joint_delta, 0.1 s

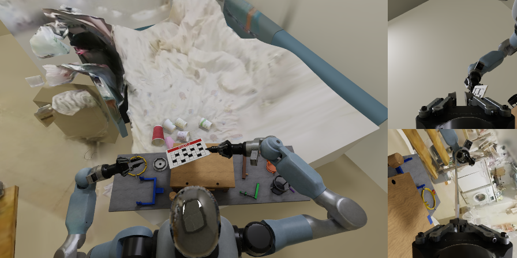R joints -151 -9 127 116 26 33 -34, 407 -76 366, 21 93 -30, 38 20 90, 3. L joints 67 -30 -46 -99 -71 -34 79, 356 230 390, 11 -95 28, -74 -27 -62, 16. Camera -92 0 1296, 56 -2 -83, -5 -100 -2

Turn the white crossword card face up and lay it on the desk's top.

R470595484580364506614497 L491483493500512516507501
